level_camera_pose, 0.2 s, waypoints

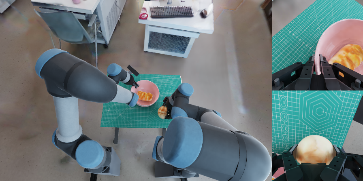R 212 933 386, -20 98 -3, 13 0 -99, 69. L 23 923 591, 48 86 19, 59 -15 -79, 8. Camera 1002, 2 86 51, 100 -2 0
R553733347480598497513500401069 L506731398548586519559485421008

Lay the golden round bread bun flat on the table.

R553736347480598497513499401029 L506732398548586519559484421000
